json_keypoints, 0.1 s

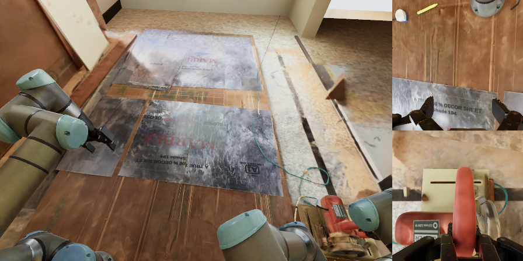R 216 -592 179, 5 -15 -99, -100 2 -5, 30. L 339 381 362, 0 -30 -95, 0 95 -30, 86. Camera -79 13 974, 67 5 -75, 9 -100 2
{"right": {"points": [211.0, -573.6, 297.7, 241.2, -592.2, 180.4, 191.6, -591.3, 178.0]}, "left": {"points": [339.6, 417.3, 476.3, 339.3, 431.4, 345.7, 339.7, 330.0, 378.2]}}

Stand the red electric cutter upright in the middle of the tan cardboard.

{"right": {"points": [210.1, -576.9, 299.3, 226.0, -596.3, 181.6, 206.1, -595.9, 180.5]}, "left": {"points": [339.6, 417.3, 476.2, 339.3, 431.1, 345.7, 339.7, 330.1, 378.1]}}
